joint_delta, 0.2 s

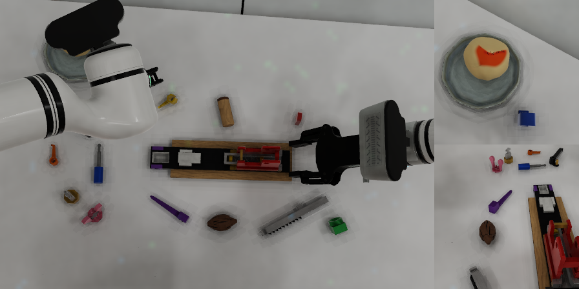R joints 38 96 57 38 113 -65 -289, 327 -101 40, -2 71 -70, 100 2 0, 42. L joints -68 -93 -24 -67 -59 60 80, 423 165 53, 23 11 -97, 46 -89 0, 28. Camera 159 19 910, 21 1 -98, 5 -100 0

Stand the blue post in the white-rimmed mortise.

R500500500500500500500499 L500501485564471479566499
